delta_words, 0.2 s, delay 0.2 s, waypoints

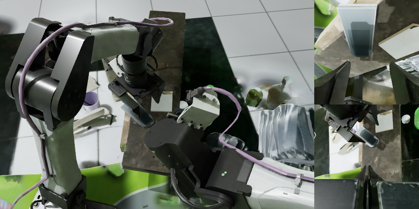R 15 541 310, -16 42 89, 90 43 -5, 0. L -31 650 449, -1 100 5, 72 -3 69, 66. Camera 701, 0 82 57, 100 0 0

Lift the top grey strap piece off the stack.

R left 1 up 15 away 1 tipaway 2 cw 2 tipleft 4 L left 1 up 1 near 1 cw 1 close 1
